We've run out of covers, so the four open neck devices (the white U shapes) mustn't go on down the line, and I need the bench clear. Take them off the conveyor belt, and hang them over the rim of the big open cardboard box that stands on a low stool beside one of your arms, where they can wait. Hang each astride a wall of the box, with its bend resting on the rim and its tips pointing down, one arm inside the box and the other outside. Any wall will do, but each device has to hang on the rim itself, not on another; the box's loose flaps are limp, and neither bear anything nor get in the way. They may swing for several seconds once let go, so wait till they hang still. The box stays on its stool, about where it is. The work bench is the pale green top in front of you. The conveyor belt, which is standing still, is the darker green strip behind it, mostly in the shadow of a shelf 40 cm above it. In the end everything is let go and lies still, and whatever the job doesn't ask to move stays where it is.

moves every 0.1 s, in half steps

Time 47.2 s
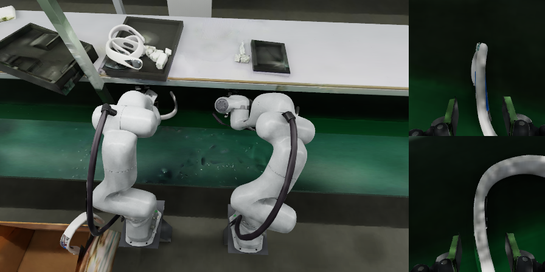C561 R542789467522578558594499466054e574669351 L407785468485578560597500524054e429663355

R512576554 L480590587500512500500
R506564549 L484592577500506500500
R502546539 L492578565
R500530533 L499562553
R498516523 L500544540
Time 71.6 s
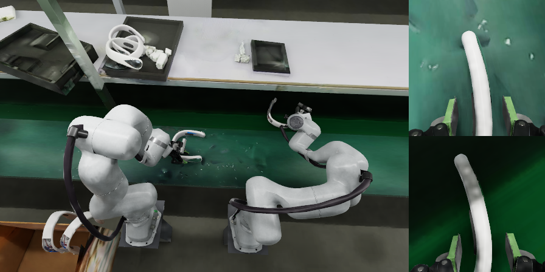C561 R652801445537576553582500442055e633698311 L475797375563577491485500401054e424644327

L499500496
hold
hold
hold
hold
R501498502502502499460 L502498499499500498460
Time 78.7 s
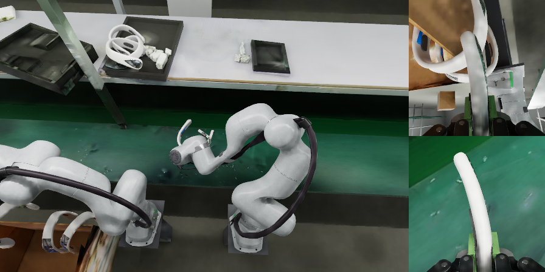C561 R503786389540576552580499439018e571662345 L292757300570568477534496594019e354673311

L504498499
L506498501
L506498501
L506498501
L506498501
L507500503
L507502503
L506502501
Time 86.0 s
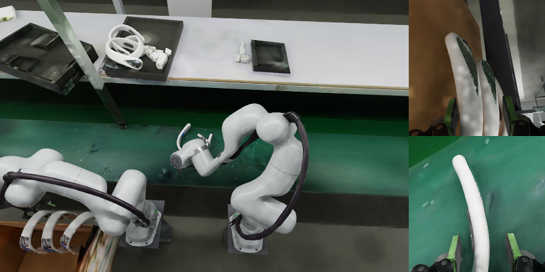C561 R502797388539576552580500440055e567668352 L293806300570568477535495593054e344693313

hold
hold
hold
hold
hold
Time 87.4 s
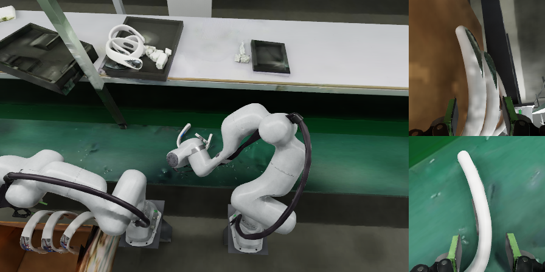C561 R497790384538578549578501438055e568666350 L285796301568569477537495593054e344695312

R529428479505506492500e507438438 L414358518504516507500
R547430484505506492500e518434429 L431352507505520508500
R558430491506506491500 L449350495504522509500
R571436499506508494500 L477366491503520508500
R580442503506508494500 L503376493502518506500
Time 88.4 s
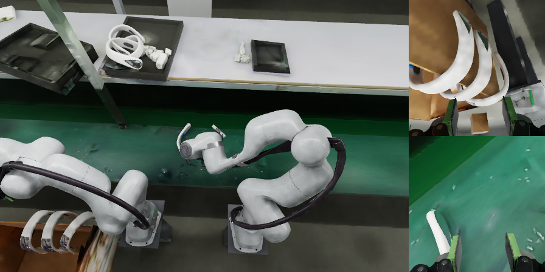C561 R522770385546576546570500429055e589655327 L280761313553580470558492581054e356673316

R636470514501518497500 L664474584512538514500
R631474515501518502500 L680488593514544517500
R628474517502516503500 L688498595516546518500
R627476520503514505500 L689504592518548520500
R627476520503514505500 L684508588519548521500
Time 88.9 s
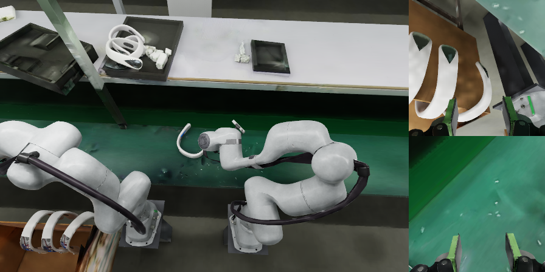C561 R548766389554575539562497421055e604657312 L307762336537587469578489562054e381651316

R625476519504512507500 L679510584520548523500
R620476520504512507500 L674508580521548522500
R609478517504510507500e571548408 L672506577524548522500
R599480517506508506500e558542417 L670506578526548521500
R580482517505506504500 L670504578529546519500
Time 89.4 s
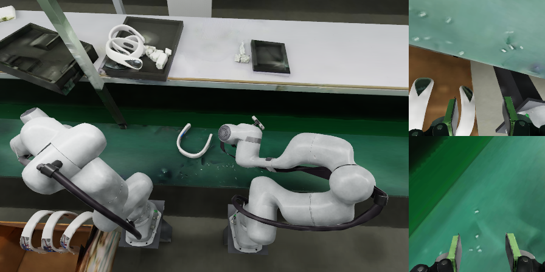C561 R569764392556576534556497417055e615662298 L335767354520594473593491537054e403641309

R566484517507504503500 L671504579531544515500
R538488514507500503500 L673502578533544514500
R517490511508500505500 L672502577534542511500
R501494509506498506500 L672500574535540510500
R497494509506498506500 L672500574536540508500
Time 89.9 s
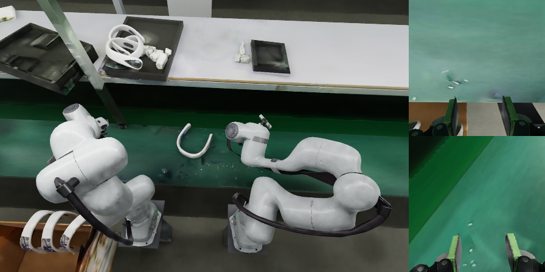C561 R578762393556576533553497416055e617664292 L370771374507599490600493505054e420638299

R497494509505498504500 L672500570535540506500
R498494508507498503500 L671500568534538504500
R497496507505498504500 L671500568533538503500
L669502569532536501500
L670502571531536499500
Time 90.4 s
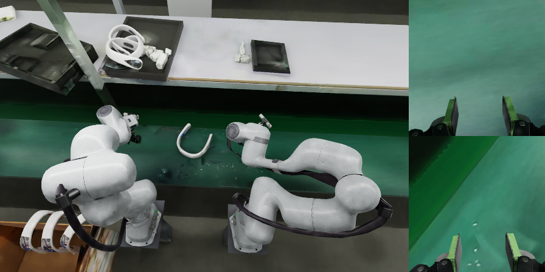C561 R577762394555576535555499416055e619666291 L400773388507599508598495481054e425638293

L668506572529534498500
R503502498 L670510573527534497500
R503502498 L670520578523532495500
R504502499 L672528581520530494500
R504500499 L674532587519530492500
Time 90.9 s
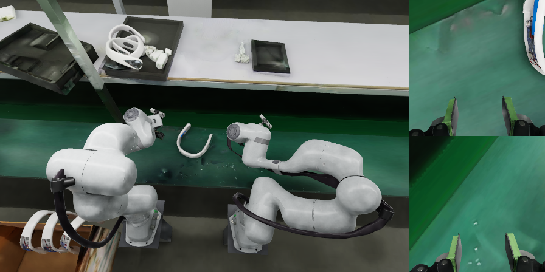C561 R577762394554576536555501416055e620667290 L435775402512596525591500458054e425638299

L672532591516526492500
L668534593513524491500
L647532583509518492500
L627528575507514493500
L585520554504508495500
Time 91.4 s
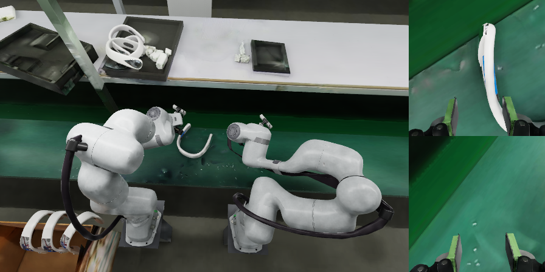C561 R578762393554576535555500416055e620667290 L461780414519593530584501445054e428641317

L551510538
L528502525
L515494516
L513492513
L513492513
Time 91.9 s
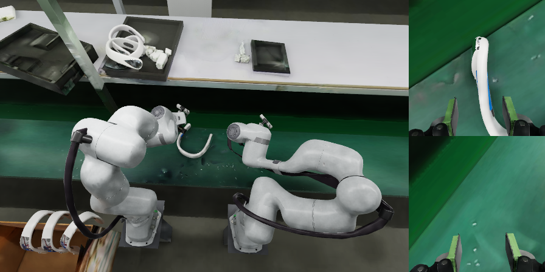C561 R578762393554576535555500416055e620667290 L464781416520593531583501444054e429642322

L510494512
L507496507
L505500504
hold
L502504499
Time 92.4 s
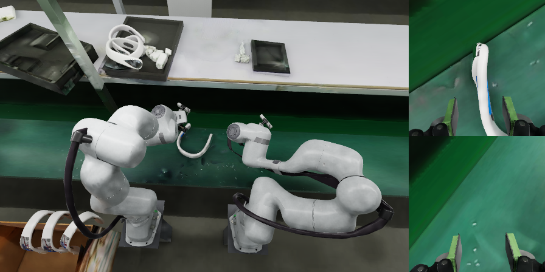C561 R578762393554576535555500416055e620667290 L466780418520593531583501445054e429642322

L502504499
hold
hold
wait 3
L508526509
L518552520
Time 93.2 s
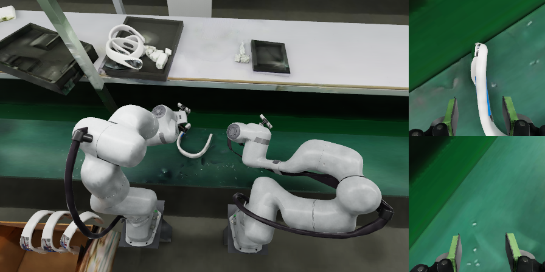C561 R578762393554576535555500416055e620667290 L466781418520593531583500444054e429643324

L522570526
L524580532502498499500
L521574529
L519562526
L514546522
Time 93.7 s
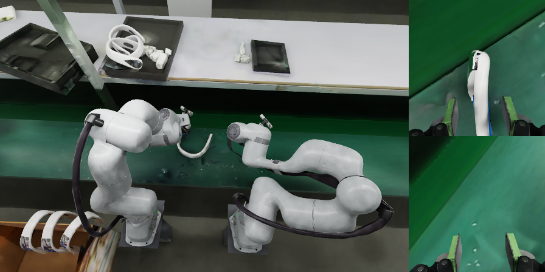C561 R578762394554576535554500416055e620667290 L469794421521593530583499445054e430650337

L511532517
L508516512
L504506507
L502500503
L499496503
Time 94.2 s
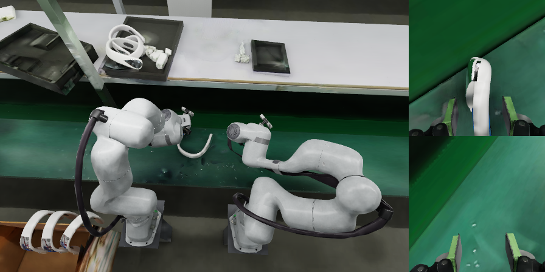C561 R578762394555576535554500416055e620667290 L470797423521593530584499445054e431653342

L499496503
hold
hold
L494500499
L493502497
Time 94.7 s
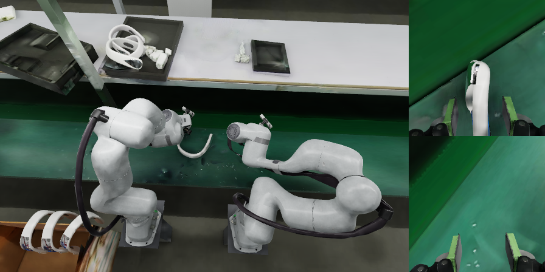C561 R578762394555576535555500416055e620667290 L471797424521593531583500445054e431653342

L495502496
L498500497
L498500497
L498500497
L498500497498500501460
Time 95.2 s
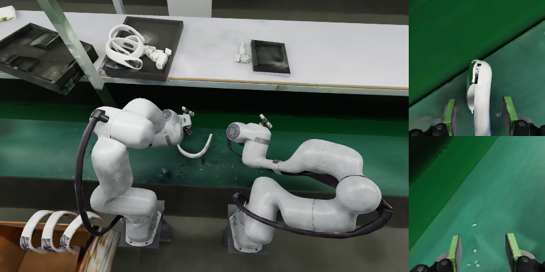C561 R578762394555576535555500416055e620667290 L470797424520593531583500445054e431653342

L498500497498500501460
L499500496498500501460
L502500496499500498462
L501498497499498498478
L499498498499498498486
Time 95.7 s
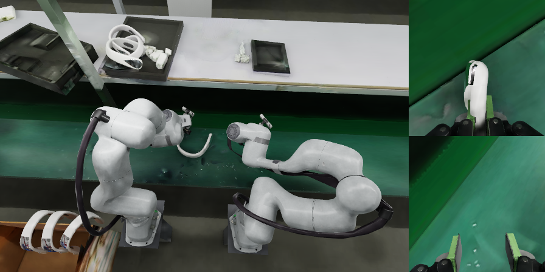C561 R578762394555576535555500416055e620667290 L470797424520593531583501445012e432653342

L499498498499498498488
L499498498499498498488
L499498498499498498488
hold
hold
hold
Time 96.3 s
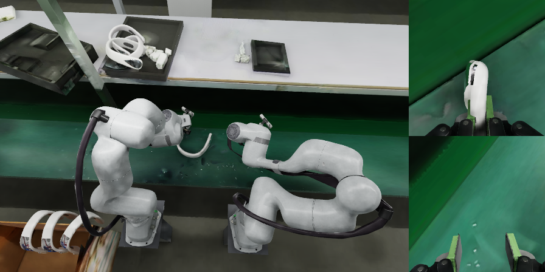C561 R578762394555576535555500416055e620667290 L470797424520593531584500445012e431652341

hold
L497468495
L492438491
L474408481493494497490
L455382475490486495490
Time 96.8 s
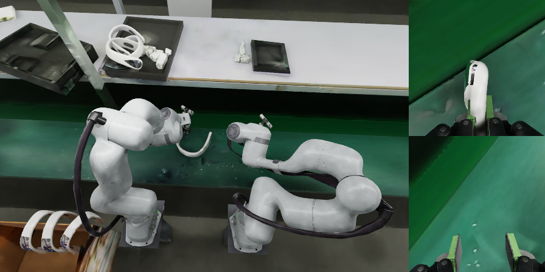C561 R578762394555576535555500416055e620667290 L469793423521593530585498447012e430650337

L424376464486480493490
L402380456485474491490
L380400440482470488490
L367418427480466484490
L355438413478462481490
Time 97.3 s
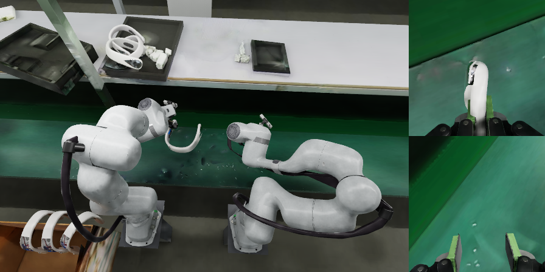C561 R578762394555576535555500416055e620667290 L450776415523595521593485466012e425640315

L350448405476458478490
L351454399478454474490
L352458398479450471490
L360462398481448467490
L366464401482446464490
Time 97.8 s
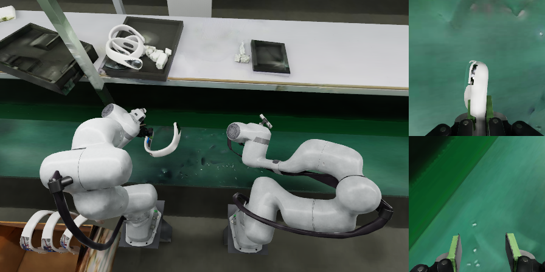C561 R578762394555576535555500416055e620667290 L420773396533593514594467501012e421638299

L371466405483444463490
L376468409486442464490
L378472412487442465490
L378474412487442465490
L379476409485442467490
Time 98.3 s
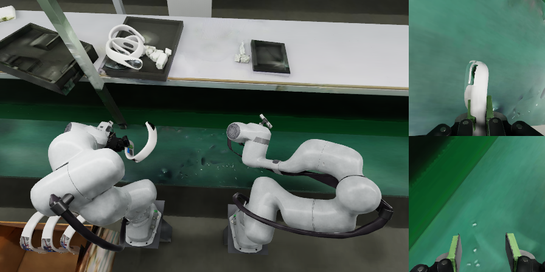C561 R578762394555576535555500416055e620667290 L395771378548585520576448540012e418638291

L380476407485442467490
L380478404485444467490
L382478403487444465490
L385480396487444465490
L386486391486444464490
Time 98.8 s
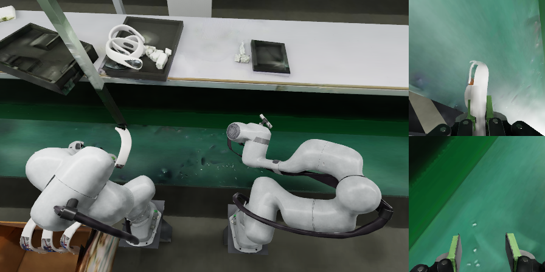C561 R578762394555576535555500416055e620667290 L376768359555575536540438567012e416638287

L393492379486444464490
L399496370485446462490
L414496360485446462490
L424496354485446462490
L442496345487446461490
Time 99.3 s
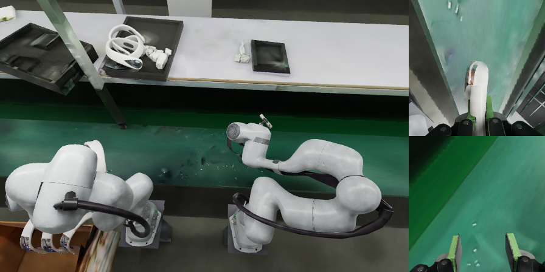C561 R578762394555576535555500416055e620667290 L362767336554564554496437578012e410639288

L455494339488446463490
L475494333489446462490
L489492328491446461490
L508492325492448458490
L523492323492448458490
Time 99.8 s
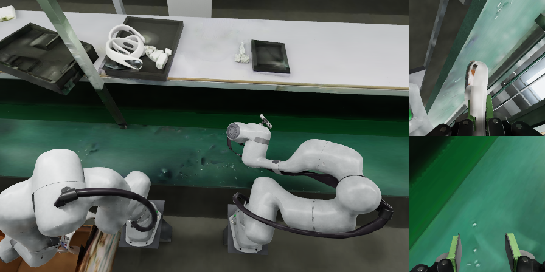C561 R578762394555576535554500416055e620667290 L361766307544553572452446569011e405640285

L537492318492448458490
L547494316493448457490
L554494312496448457490
L560496306496450457490
L564500301498454456490
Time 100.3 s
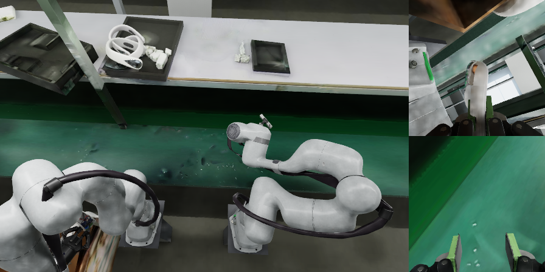C561 R578762394555576535554500416055e620667290 L370764277525544586418462543011e394644282

L565502300499458458490
L565506300501462461490
L562510302503464465490
L554514312504468469490
L548516321506470472490
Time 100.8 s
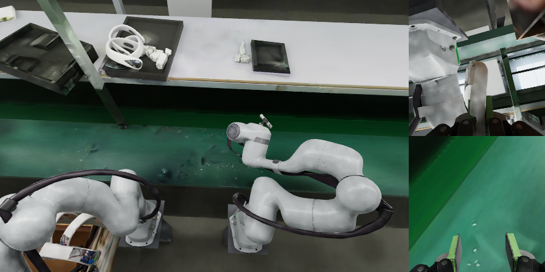C561 R578762394555576535554500416055e620667290 L383765245508539592403483516011e375658268

L540516345506478480490
L534516366505484485490
L518510407503494491490
L505502442
L495496467
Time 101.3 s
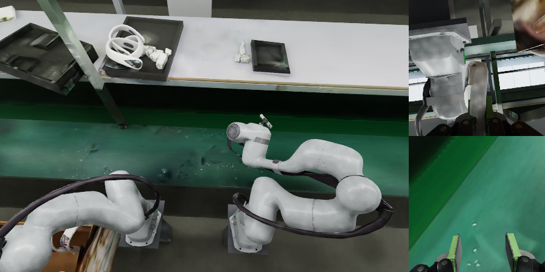C561 R578762394555576535554500416055e620667290 L390768227500536593400491504011e371671252

L491492479500506500490
L492490484498506501490
L496492486
L501496490
L504500495
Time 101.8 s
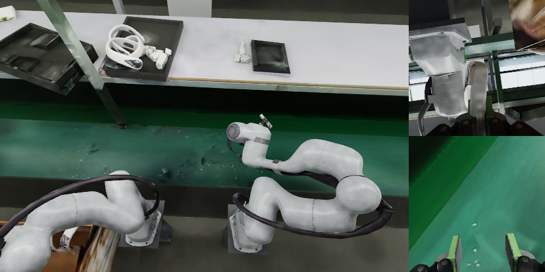C561 R578762394555576535554500416055e620667290 L388767225502536593401490506011e370673252

L506502498
L503502501
hold
hold
hold
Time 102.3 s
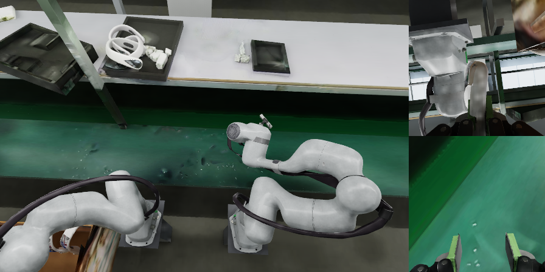C561 R578762394555576535554500416055e620667290 L389767225503536593401491507011e368674252

hold
L492538498500502500490
L484578494
L484624494500508500490
L492658491502510499490
L502672492502508499490
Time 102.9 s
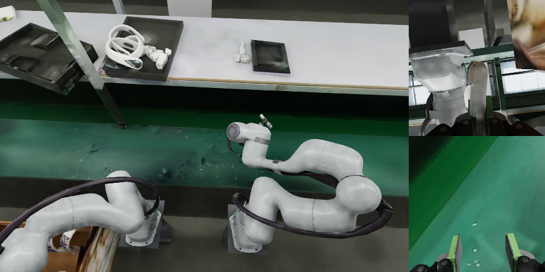C561 R578762394555576535554500416055e620667290 L385782225505537593401491509011e365682249

L508674490502506499490
L510656489
L507636488
L501606487
L498582487
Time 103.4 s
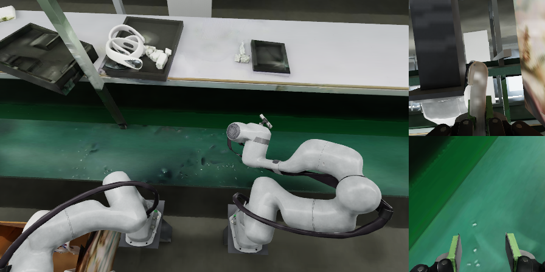C561 R578762394555576535554500416055e620667290 L387808226508535593401492511011e362700242

L497560488
L495546489
L495530492
L496520493
L494514494
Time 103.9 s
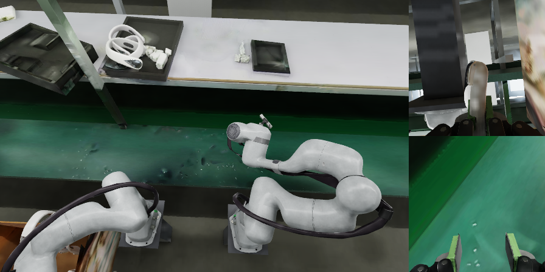C561 R578762394555576535554500416055e620667290 L387814225509535593401492512011e363705239

L494510494
L495510496498498504540
L496508498498496504540
L496502498498496501540
L496500498498498501532
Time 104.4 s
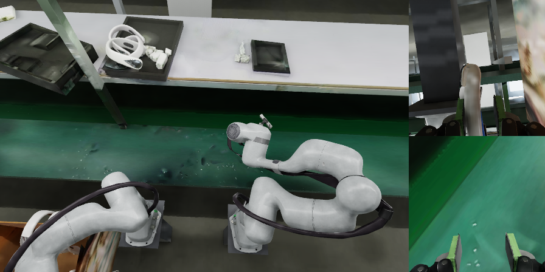C561 R578762394555576535554500416055e620667290 L387816224507536593401490511041e364705238

L494498499497500499520
L494496502497500499507
L497494502
L499494503
L503496505
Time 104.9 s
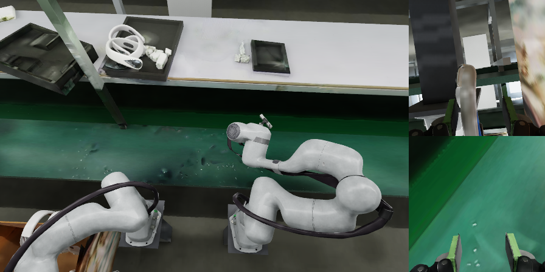C561 R578762394555576535554500416055e620667290 L386816223507537593401490511054e365704238

L504498507
L505500508
L505500508
L504498507
L502498503
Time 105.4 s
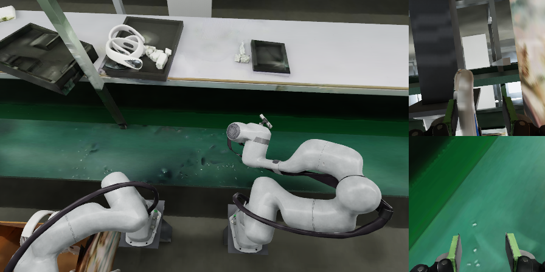C561 R578762394555576535554500416055e620667290 L386816224506537593401490510054e365704238

hold
hold
hold
hold
hold
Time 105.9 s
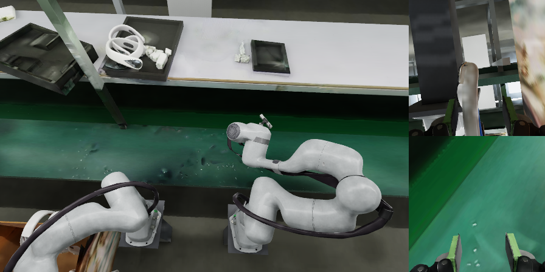C561 R578762394555576535554500416055e620667290 L386816224506537593401490511054e365703238

L504500499
L504500499
L504500499
hold
hold
